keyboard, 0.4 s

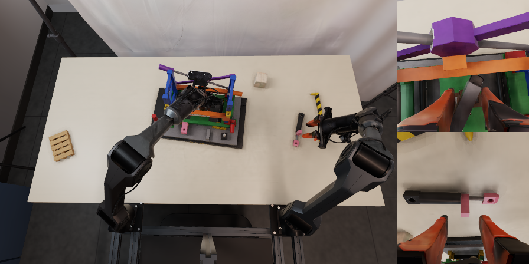R 412 909 322, -47 87 15, -31 0 -95, 41. L -7 835 435, 15 87 46, 97 -4 -23, 29. Camera 980, -3 94 33, 100 3 0

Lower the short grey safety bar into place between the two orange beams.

R> x1 L> w1 e3 x29
